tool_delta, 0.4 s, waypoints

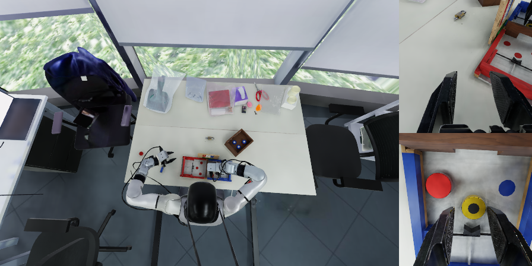R 123 1098 123, -26 97 -1, 4 2 100, 35. L -148 1028 202, 80 46 37, 43 -2 -90, 37. Camera 1122, 1 95 32, 100 -1 0

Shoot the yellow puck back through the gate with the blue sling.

R501501504499500499501 L500500500500500500499
